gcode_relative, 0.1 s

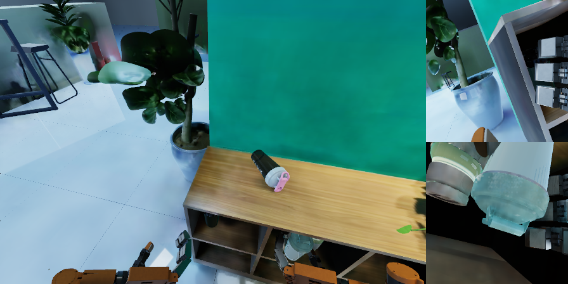R 403 -368 106, 88 -46 -11, -45 -73 -51, 56, tips -129 -44 140, -171 -122 125, -141 -147 126, -106 -164 118. L 398 220 147, 96 26 -2, 25 -90 37, 81, tips -133 51 135, -174 143 126, -149 171 125, -122 196 113. Base. Camera 82 1 935, 77 0 -63, 0 -100 0

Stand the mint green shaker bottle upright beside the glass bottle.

T1 G91 G1 X0.0 Y0.0 Z0.0 A0.0 B0.0 C0.0 S68.3
T1 M100 (thumb) -1.1 -1.0 -1.0
T1 M100 (index) -4.7 -4.3 2.7
T1 M100 (middle) -8.6 -7.6 1.9
T1 M100 (ring) -14.4 -12.7 -0.7
T2 G91 G1 X0.0 Y0.0 Z0.0 A0.0 B0.0 C0.0 S80.1
